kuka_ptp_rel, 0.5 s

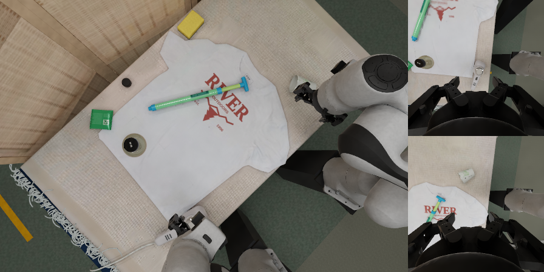R joints 1 -40 0 -154 -1 112 44, 324 -245 294, -4 -1 -100, -100 -4 4, 85. L joints 0 -40 0 -153 0 113 45, 330 248 303, -1 -1 -100, -100 0 1, 85. Camera 469 65 1037, 3 -5 -100, -72 -69 1

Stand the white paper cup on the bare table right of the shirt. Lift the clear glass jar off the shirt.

R: PTP_REL {A1 -3.73, A2 7.37, A3 3.45, A4 2.01, A5 -4.55, A6 1.79, A7 8.95}
L: PTP_REL {A1 -1.35, A2 11.04, A3 9.32, A4 4.44, A5 -8.82, A6 7.67, A7 9.00}
